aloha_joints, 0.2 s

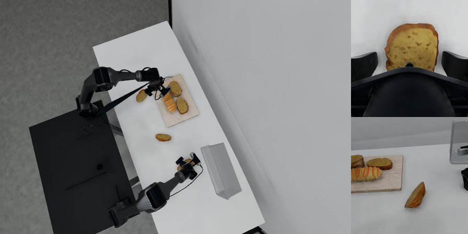R joints 3 139 -83 1 40 -13, 409 -246 13, -1 0 -100, -35 94 0, 100. L joints -4 128 -91 7 64 57, 411 295 117, -8 10 -99, 90 43 -3, 79. Camera 374 -150 1183, 8 20 -98, 92 -38 0
[-0.071, 2.229, -1.591, 0.125, 1.109, 0.997, 0.79, 0.051, 2.418, -1.445, 0.017, 0.696, -0.234, 1.00]

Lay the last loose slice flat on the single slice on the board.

[-0.071, 2.229, -1.591, 0.125, 1.109, 0.997, 0.79, 0.048, 2.412, -1.439, 0.021, 0.698, -0.233, 0.97]
